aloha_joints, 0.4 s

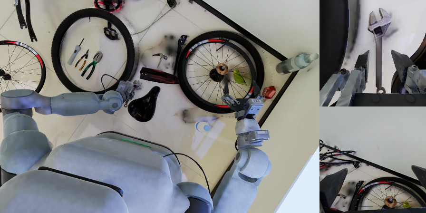R joints -101 63 70 135 40 -33 -23, 417 -328 522, 93 25 -28, 26 -97 0, 101. L joints 40 -46 51 -101 -88 20 -52, 308 134 60, 31 -6 -95, -20 -98 0, 37. Camera 209 -73 1204, 5 1 -100, 27 -96 1
[0.696, -0.796, 0.884, -1.766, -1.540, 0.350, -0.909, 0.36, -1.759, 1.091, 1.230, 2.353, 0.700, -0.576, -0.399, 1.00]

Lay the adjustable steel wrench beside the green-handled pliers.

[0.697, -0.840, 0.896, -1.664, -1.514, 0.338, -0.853, 0.36, -1.759, 1.091, 1.230, 2.353, 0.700, -0.576, -0.399, 1.00]
